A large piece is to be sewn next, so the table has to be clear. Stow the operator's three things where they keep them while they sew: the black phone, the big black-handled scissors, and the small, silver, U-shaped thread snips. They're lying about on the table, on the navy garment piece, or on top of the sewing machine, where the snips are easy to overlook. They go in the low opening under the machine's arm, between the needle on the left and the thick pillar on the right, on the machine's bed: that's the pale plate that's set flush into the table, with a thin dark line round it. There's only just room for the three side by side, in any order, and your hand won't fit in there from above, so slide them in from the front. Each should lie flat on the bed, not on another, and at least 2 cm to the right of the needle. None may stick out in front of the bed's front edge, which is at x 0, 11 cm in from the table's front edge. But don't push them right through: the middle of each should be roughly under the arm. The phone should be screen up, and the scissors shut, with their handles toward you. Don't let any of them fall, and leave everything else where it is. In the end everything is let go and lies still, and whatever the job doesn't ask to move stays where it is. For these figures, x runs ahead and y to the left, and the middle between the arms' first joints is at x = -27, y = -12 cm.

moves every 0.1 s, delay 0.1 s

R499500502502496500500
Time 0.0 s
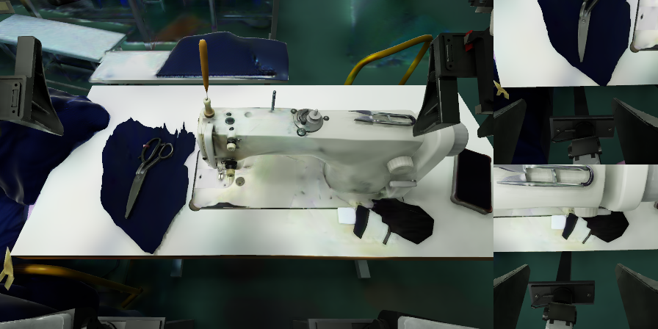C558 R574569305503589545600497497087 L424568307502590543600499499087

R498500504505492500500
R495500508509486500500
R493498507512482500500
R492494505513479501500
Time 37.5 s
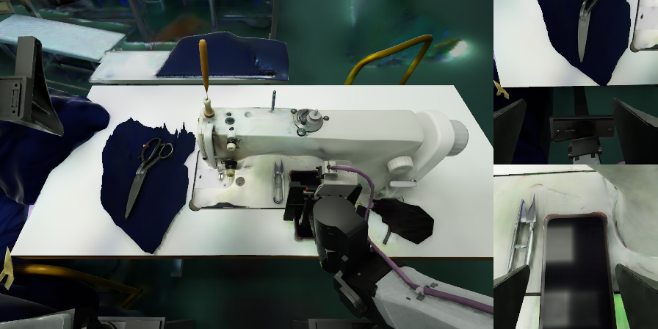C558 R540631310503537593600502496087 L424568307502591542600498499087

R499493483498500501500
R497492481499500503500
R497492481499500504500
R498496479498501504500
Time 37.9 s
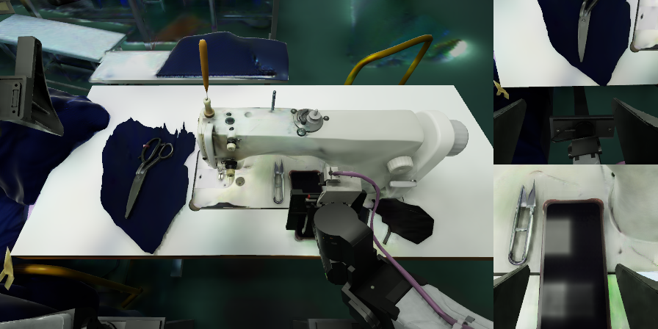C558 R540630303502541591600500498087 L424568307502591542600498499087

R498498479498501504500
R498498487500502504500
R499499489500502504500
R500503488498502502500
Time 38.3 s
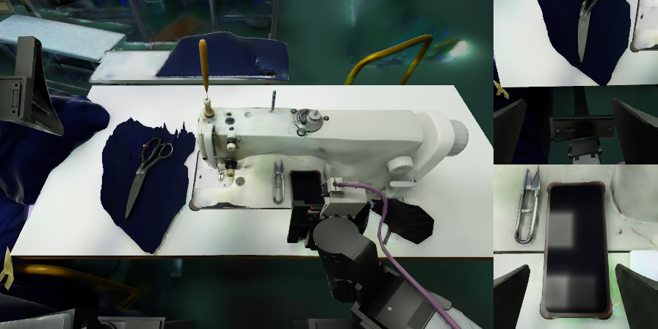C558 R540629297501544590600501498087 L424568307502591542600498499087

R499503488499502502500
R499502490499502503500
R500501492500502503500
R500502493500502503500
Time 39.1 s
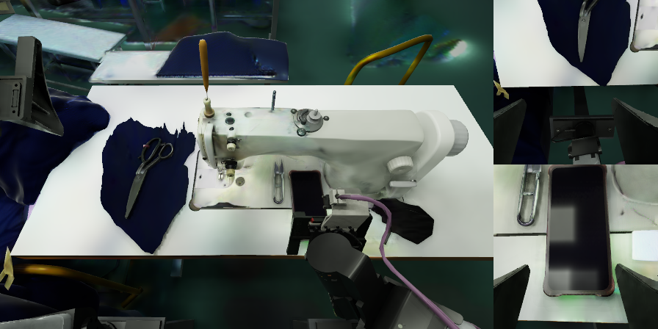C558 R539630292501546589600503498087 L424568307502591542600498499087

R502507497
R502507497
R502506497
R502506497
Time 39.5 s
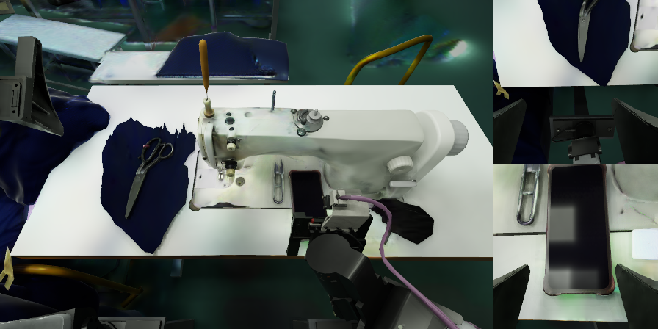C558 R539630292501546589600503497087 L424568307502591542600498499087

R502506497
R503507497
R502505498
R501502499
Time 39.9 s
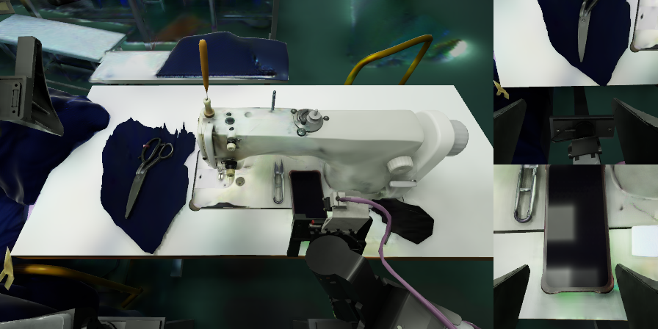C558 R539632291502546589600503497087 L424568307502591542600498499087

hold
hold
R499503499499500499500
R499506498498499498500
R499504499
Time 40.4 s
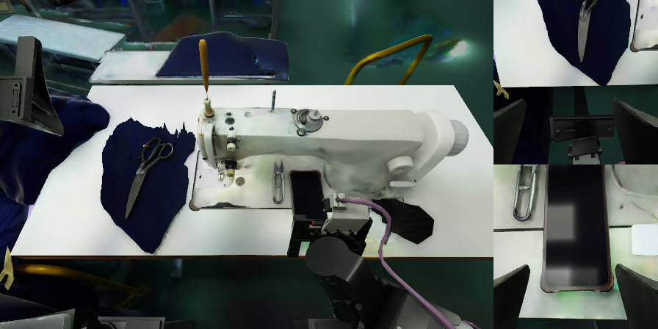C558 R539632291501546589600503497087 L424568307502591542600498499087

R500503500
R500502500
R500502500
R500502500
R500502500
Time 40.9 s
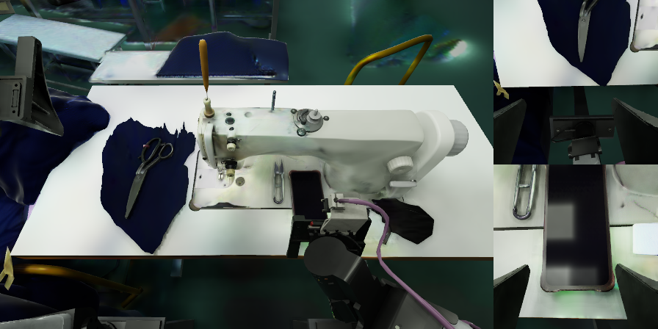C558 R539632291501547588600502497087 L424568307502591542600498499087

R500502499
hold
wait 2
R501504499498500498500
R502508498497500496500
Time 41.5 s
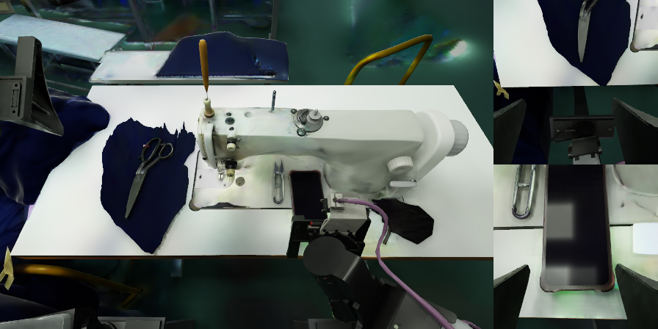C558 R539633291502547588600502497087 L424568307502591542600498499087

R503509497496500496500
R502508498497500497500
R501504499498500498500
R501504499498500498500
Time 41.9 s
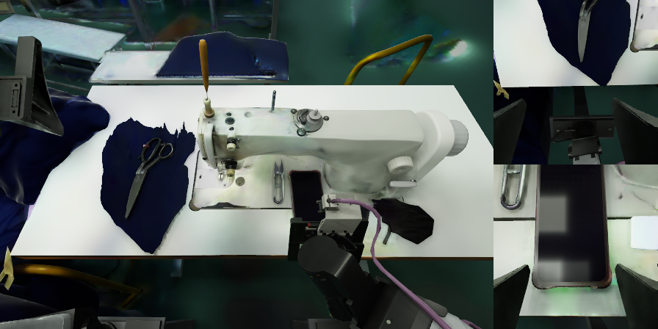C558 R540636290504551586600496497087 L424568307502591542600498499087

R501503499498500499500
R499504500500500501500
R497505502502500503500
R497505502502500503500
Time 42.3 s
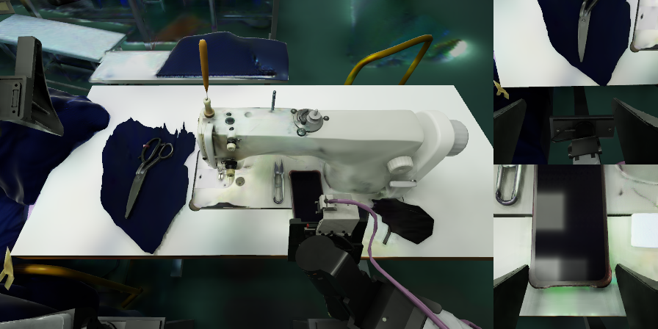C558 R540637290504551586600497497087 L424568307502591542600498499087

R500504500
hold
hold
hold
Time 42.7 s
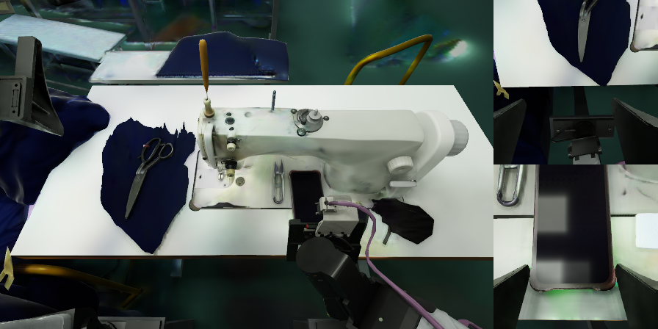C558 R540638290504550586600497497087 L424568307502591542600498499087

R500501500500500500460
R500501499500500500460
R500501499500500500460
R500501499500500500460
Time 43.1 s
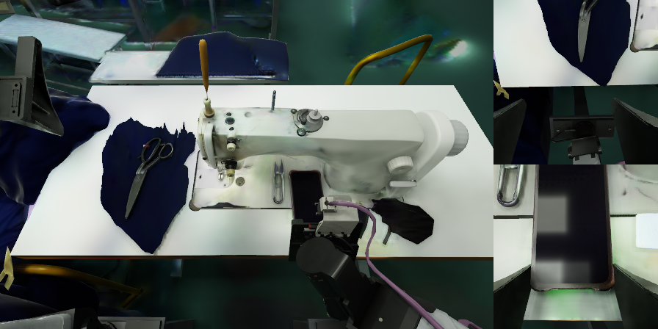C558 R540638290504550586600497497078 L424568307502591542600498499087

R500501500500500500460
R500500504
R500500509501500500490
R500500515502499500490
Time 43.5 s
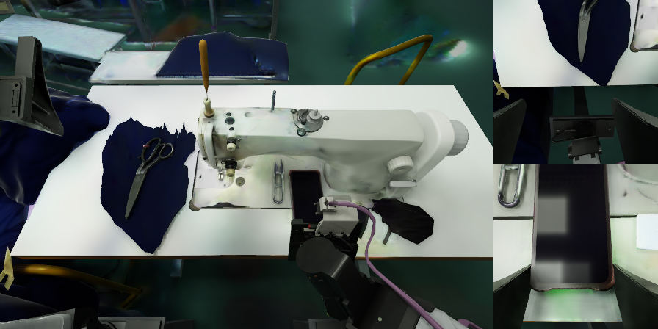C558 R540638291503549587600498497078 L424568307502591542600498499087

R501500519502499499490
R501500521502498497490
R500499523502498497490
R500500525502498497490
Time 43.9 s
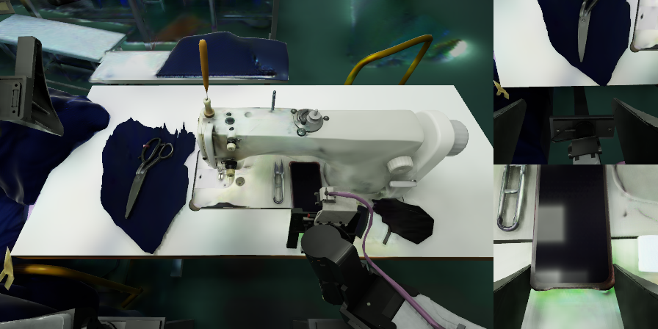C558 R540638298505546589600499495078 L424568307502591542600498499087

R499500526501498498490
R497500519500497498490
R495499517500496499490
R495499517500497499490
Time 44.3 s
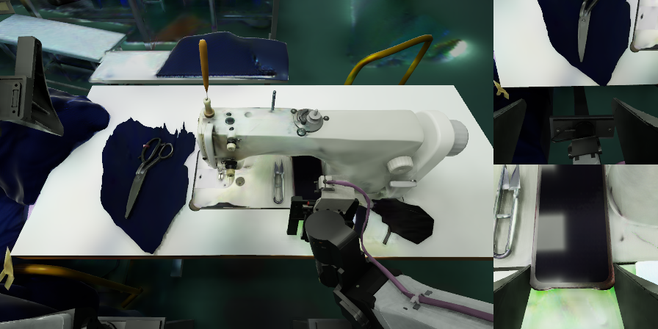C558 R541638305506542591600498494078 L424568307502591542600498499087

R496499518500497499490
R496498517500497499490
R496498515501497499490
R495498513500497499490
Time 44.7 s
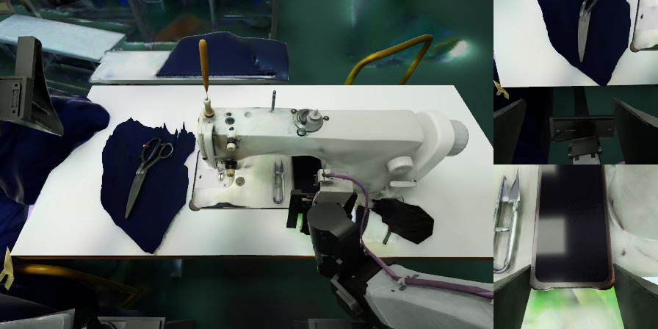C558 R541638308506541591600498494078 L424568307502591542600498499087

R495498514
R496498515500498499490
R496498515
R496498512
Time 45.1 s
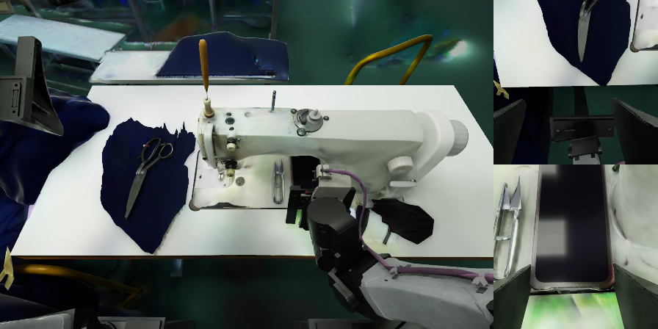C558 R541638311506540591600498495078 L424568307502591542600498499087

R496498509
R496498508
R496498507
R496498507
R497498507
R497498507
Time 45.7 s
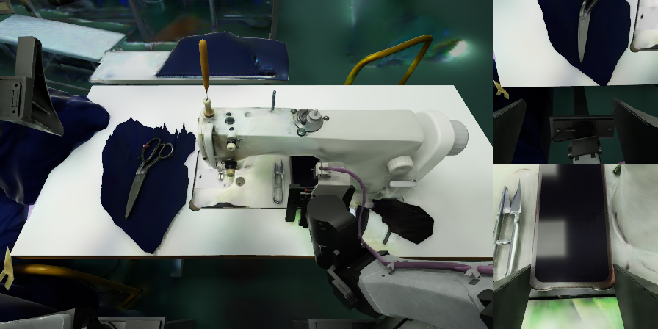C558 R541638312506540591600498495078 L424568307502591542600498499087

R497498506
R497498504
R498498503
R499498502
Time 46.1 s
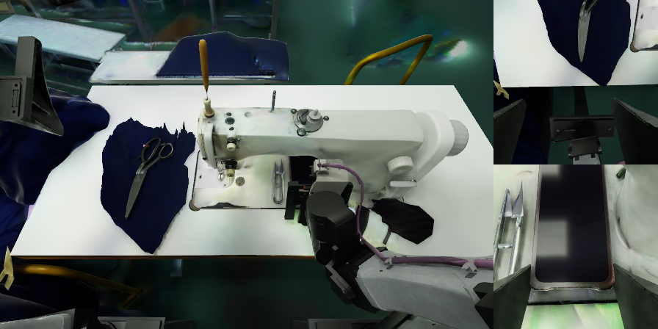C558 R540638313505541591600497496078 L424568307502591542600498499087

R499498501
R499498501
hold
hold
R499499501501500500514
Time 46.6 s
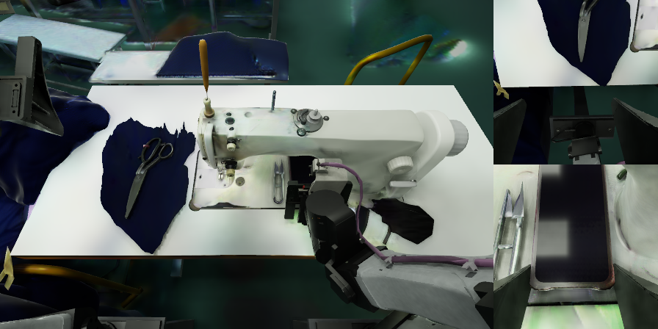C558 R540638313505541591600497496078 L424568307502591542600498499087

R499499501501500500510
R499499500501500500509
hold
hold
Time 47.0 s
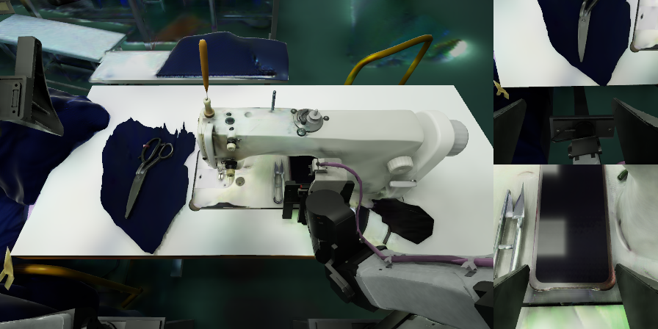C558 R540638313505541591600496497087 L424568307502591542600498499087

hold
R501494501503500502500
R500489503504500503500
R499485503505500503500
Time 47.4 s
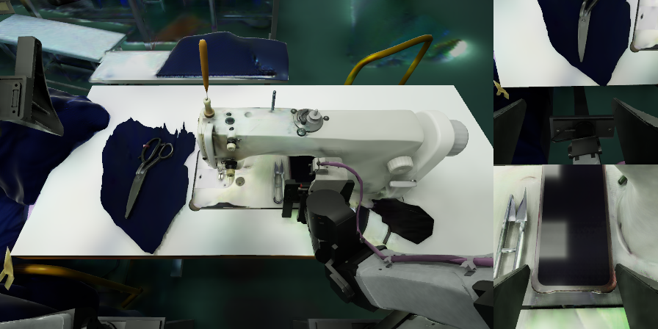C558 R539636314504539592600498497087 L424568307502591542600498499087

R498480503507500504500
R499484502506500503500
R500490500503500502500
R501496498
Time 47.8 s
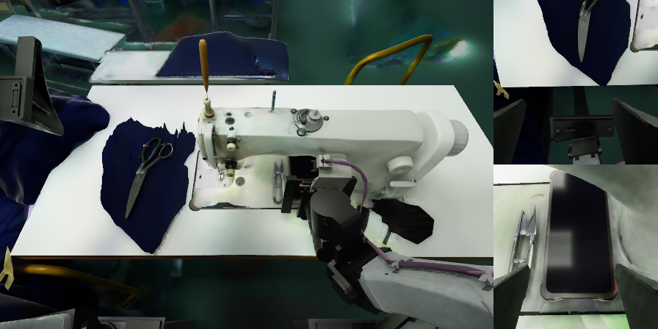C558 R539632315503534594600501497087 L424568307502591542600498499087

R501497498
R501498498
R501498498
R501499498
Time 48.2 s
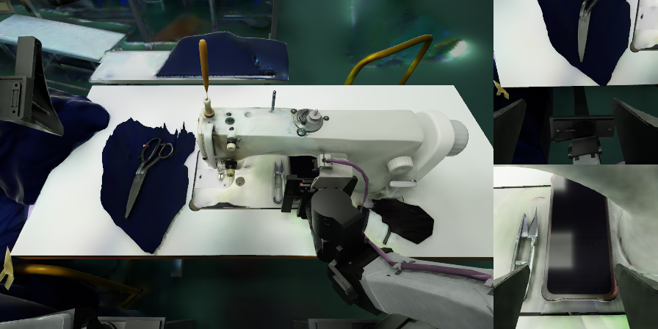C558 R539631316502533594600502497087 L424568307502591542600498499087

R501501498
R502502498
R502502498
R501502498
R501503498
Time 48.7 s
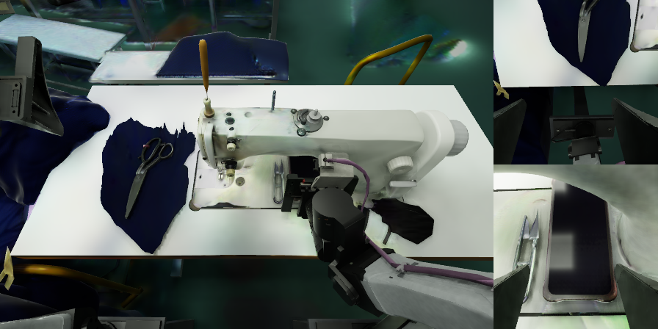C558 R539631316502533594600502497087 L424568307502591542600498499087

R501503498
R501502499
hold
hold
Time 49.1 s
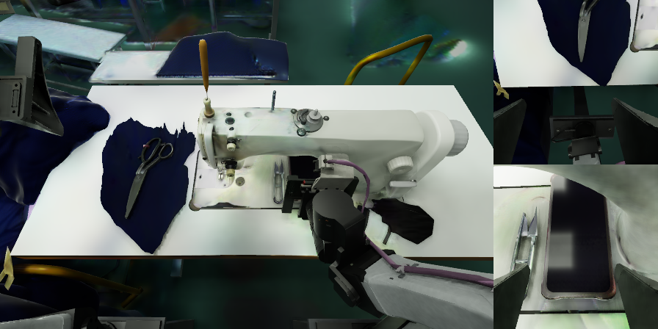C558 R539631315502533594600502497087 L424568307502591542600498499087

hold
R500496496 L502513506497501500465
R500491491 L504526511493503500465
R500487490 L505538515489504501481
R500486492502501501500 L506544517487505501500
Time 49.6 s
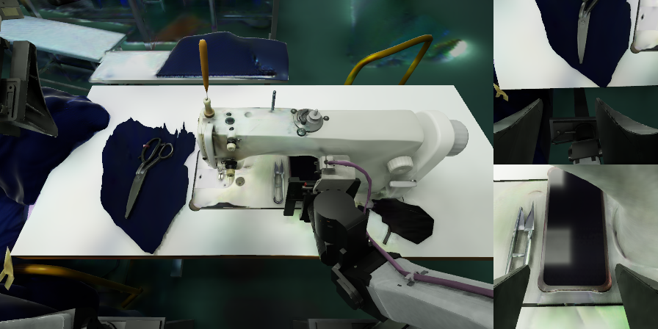C558 R540631313502535594600500497087 L425571309503592540600498497053

R501491492500502501500 L506545517487504502500
R501494494 L503532511490503502500
R504491494500502501500 L503532511490503502500
R507489492498502501500 L503534513490504503500
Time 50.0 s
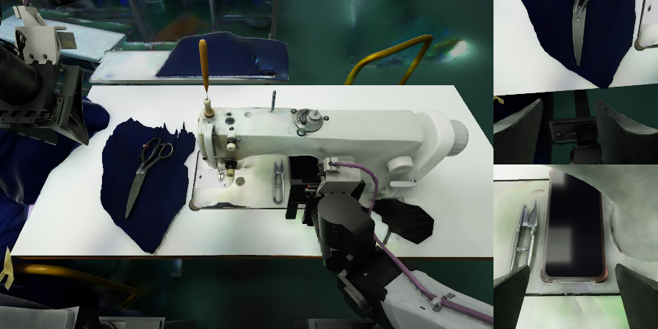C558 R540629310502537593600500498087 L427584314505596528600497493052

R509485492499501501500 L505542515488505503500
R504483498501501503500 L503534510490504503500
R509482500501500503500 L502534510490504503500
R516482499499500502500 L503535512491504503500
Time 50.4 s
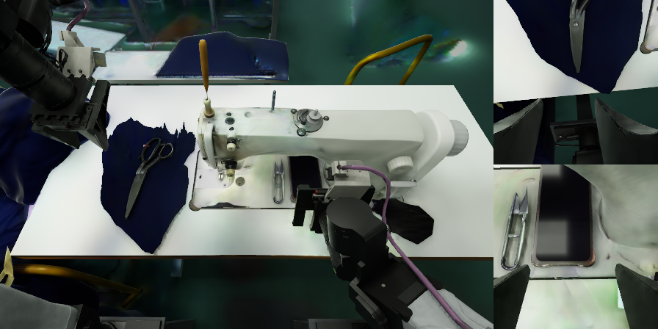C558 R545628305504542591600498497087 L429595319504598517599497490052

R519475500500499502500 L504542515488505504500
R509475504501497502500 L503533509490504503500
R509473503502496502500 L502532510491505504500
R515473498500496501500 L503531514492505504500
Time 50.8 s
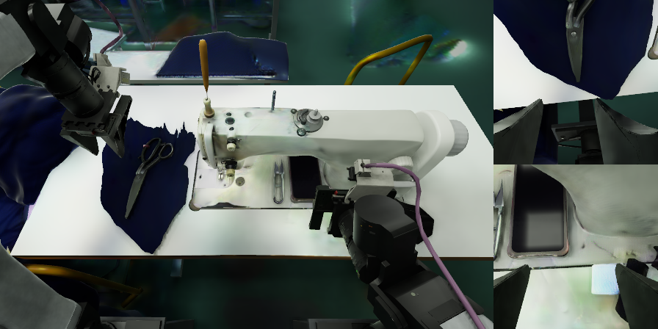C558 R552626302506547588600499494087 L430607323503600505599497486052

R521471495500496500500 L504538518490506504500
R511471501503495501500 L503528516493505504500
R510472501503493500500 L502526516494505504500
R514475497500494499500 L502527518494505505500
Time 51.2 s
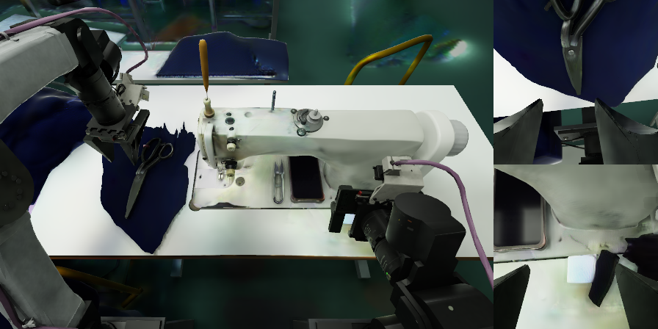C558 R560622299507550586600499493087 L432618326501600493598498482052

R519473495500494499500 L503535518490506505500
R522468495501493499500 L502534511491505505500
R523468494501492498500 L500526506495504504500
R515470498502490498500 L498512505500503503500
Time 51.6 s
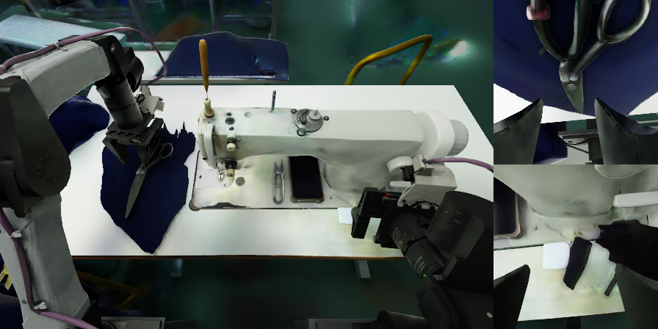C558 R572619293511556582599499488087 L434629330498598483598498479052

R511472500503489497500 L498505504501503502500
R511477499501490498500 L498504502500502502500
R512479499501492498500 L499504500
R510479501502492497500 L499504501
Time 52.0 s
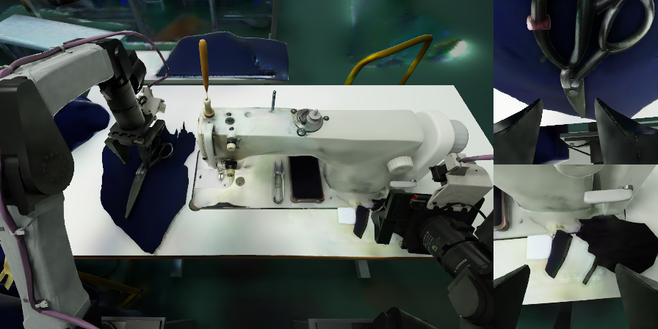C558 R578615291508558581600499491087 L433630331497599484598499478052

R508479502502492497500 L499504500
R506481503502493497500 L499504500
R506482503503495497500 L499504500
R506484503503496497500 L499504499
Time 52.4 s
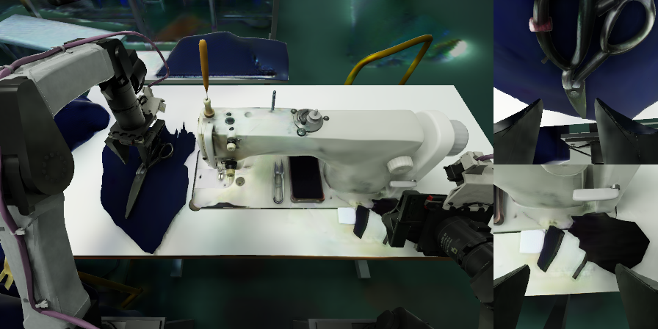C558 R580613289506559580600498494087 L433630331496599485597500477052

R507484502502496498500 L499503499
R508484502501496498500 L500502499
R508484503502496498500
R505484504503497497500
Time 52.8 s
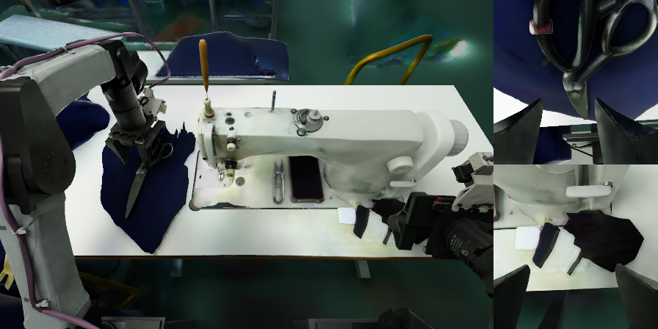C558 R582613288506561579600498495087 L433630331495599484597501477052

R502485505503497498500
R501486505503497498500
R501486505503497498500
R501487505503498498500
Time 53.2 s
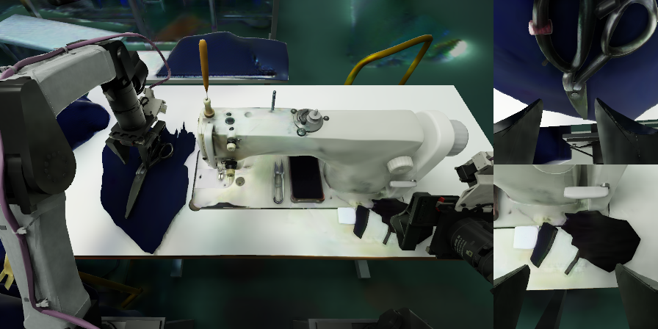C558 R583612288505560580600497496087 L433631331495599484597501477052

R502487505502498498500
R501490504
R500495502
hold
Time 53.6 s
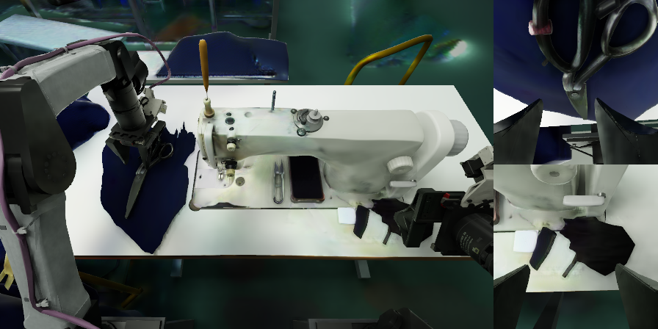C558 R583609289505559581600495497087 L433631331495599484597501477052

hold
hold
hold
L501506497499500500500
L502510496498500500500
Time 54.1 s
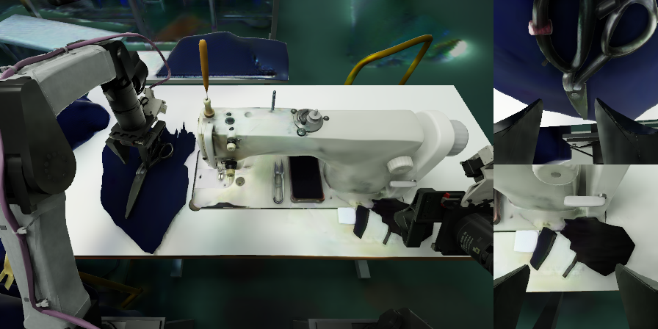C558 R583609289505559581600495497087 L433631331495599484597501477052

L502512494497500499500
L501509497
L501508498
L501508499499500499500
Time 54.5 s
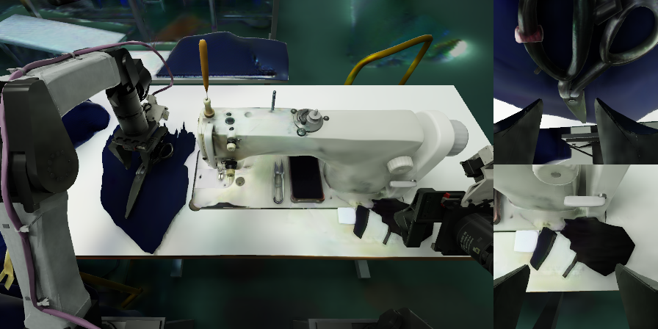C558 R583609289505559581600495497087 L433634329495598481597500476052

L501508498
L501507499
L501506500499500499500
L501506500
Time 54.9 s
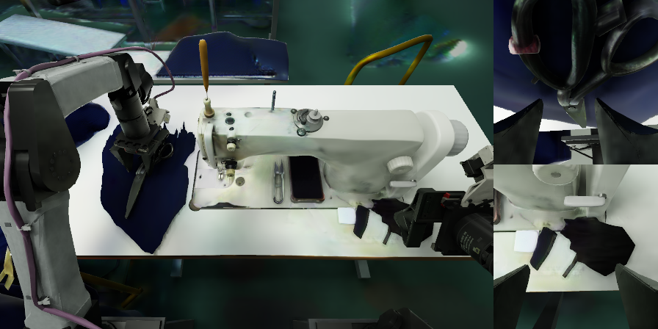C558 R583609289505559581600495497087 L433636329495598480597500476052

L501505501
L501502501
hold
hold
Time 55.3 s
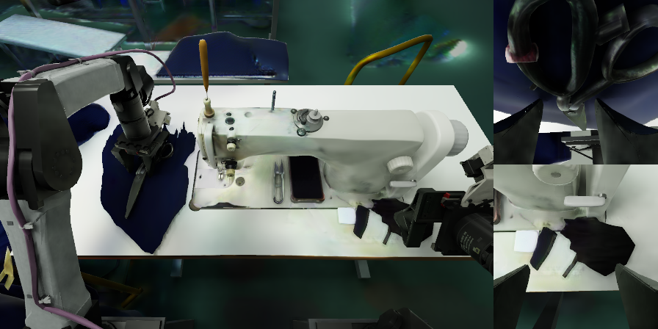C558 R583609289505559581600495497087 L433637329495598479597500476052

hold
L501501501
L501501501500500499460
L501501501500500500460
L500501501500500500466
L500501501500499500469
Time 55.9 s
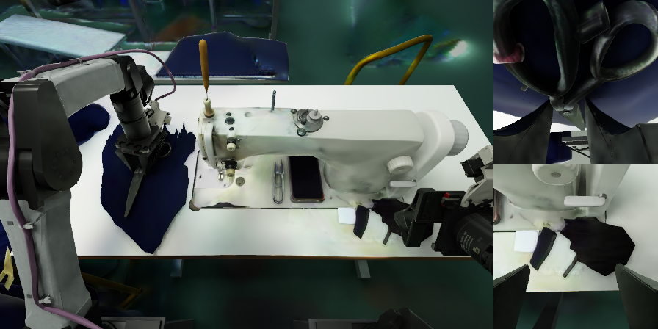C558 R583609289505559581600495497087 L433637329495598479597499476032

L500501501500499500469
L500501501500499500469
L500498501502502500490
L500494501503505500490
L499487498505512500490
L499481495507520500490
L499481495506517500490
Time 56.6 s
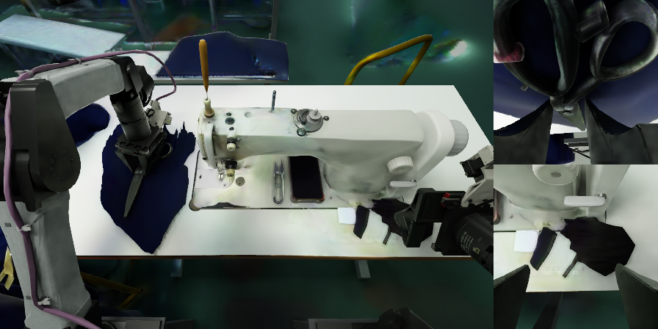C558 R583609289505559581600495497087 L434637328495598482595499469032

L498482496504512501490
L496482501504506501490
L496482502504504501490
L496482502504503502490
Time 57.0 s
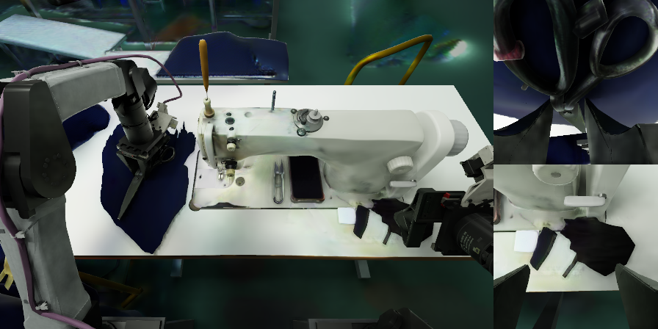C558 R583609289505559581600495497087 L434637327495598482592498461031

L496482503505502502490
L497483503505501501490
L498486503504500501490
L499492501
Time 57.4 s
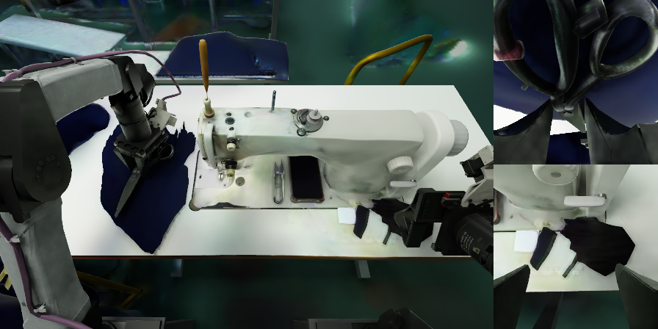C558 R583609289505559581600495497087 L433633328494599486591500459031

hold
hold
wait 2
L501498496500505499490
L501496493501511499490
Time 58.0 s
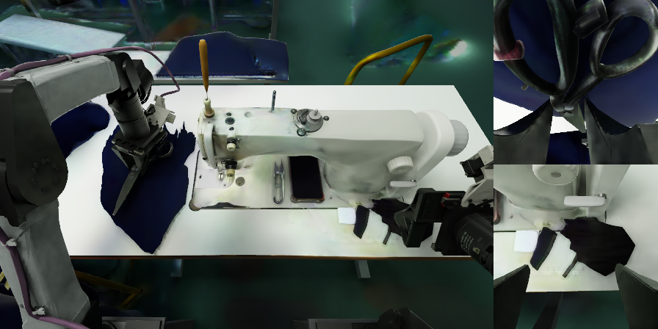C558 R583609289505559581600495497087 L433633328493599487591501459031

L501493489502518498490
L502491490504524498490
L500491488505527497490
L499492485504528496490
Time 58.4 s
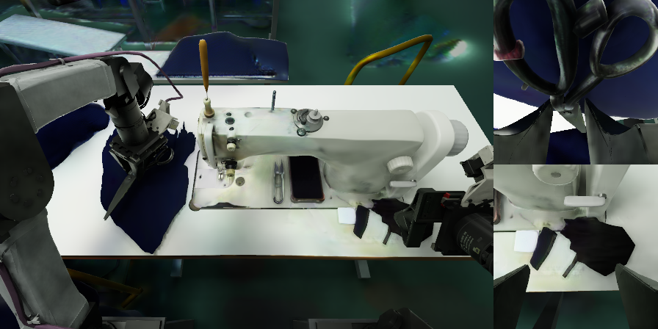C558 R583609289505559581600495497087 L433631323493599490583500445031

L497493482503528496490
L498495481503528495490
L499497479503529495490
L500498478502529495490
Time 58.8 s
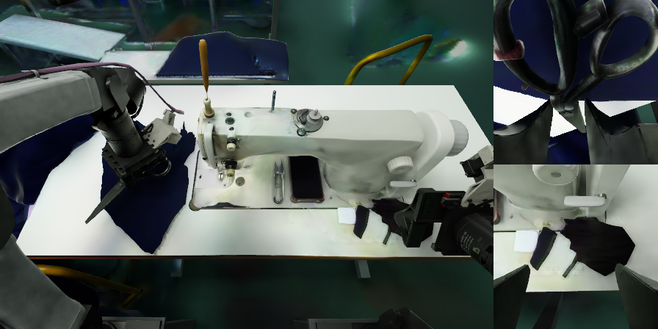C558 R583609289505559581600495497087 L432628316493600496566501425031

L501500477501530495490
L501502477500530496490
L502503477500530496490
L504503478500530497490
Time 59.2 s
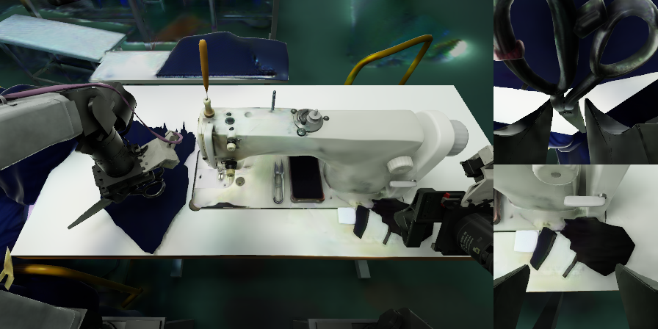C558 R583609289505559581600495497087 L430626306494600499539501408031

L507503479500530497490
L509504480499530498490
L511505480499529498490
L513505479499529498490
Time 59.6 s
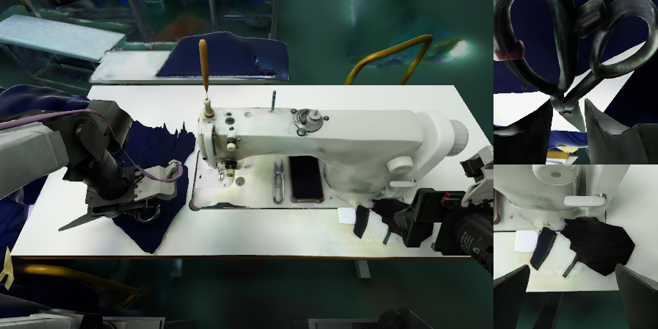C558 R583609289505559581600495497087 L431626297495600500511501401031

L517505479499529499490
L521505479499529499490
L528505479498528500490
L533505480498527500490
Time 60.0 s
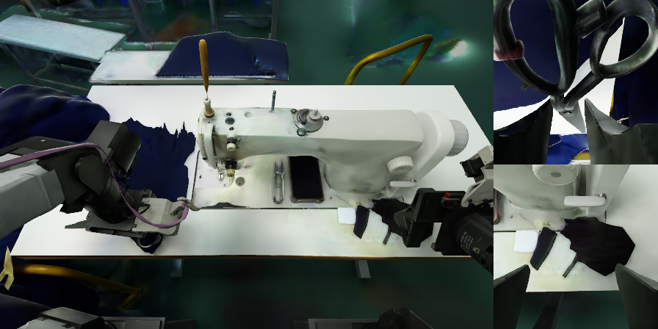C558 R583609289505559581600495497087 L438626290495600504480503402031

L538505482498523500490
L539504485497518500490
L540504487497514501490
L540504490497510501490
